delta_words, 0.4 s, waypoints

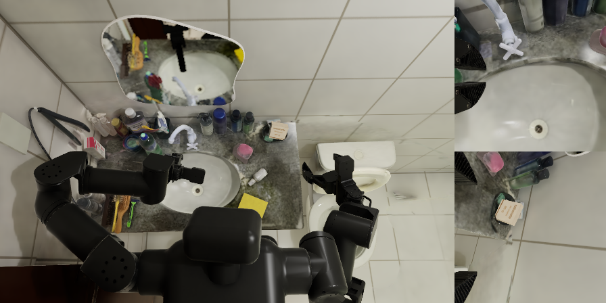R 310 1091 349, -22 59 77, 96 -1 28, 105. L -208 1191 371, 3 91 42, -23 41 -88, 16. Camera 1318, -1 94 33, 100 1 0

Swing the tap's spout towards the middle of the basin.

L left 46 up 9 away 23 tipaway 4 ccw 2 tipleft 1 close 11
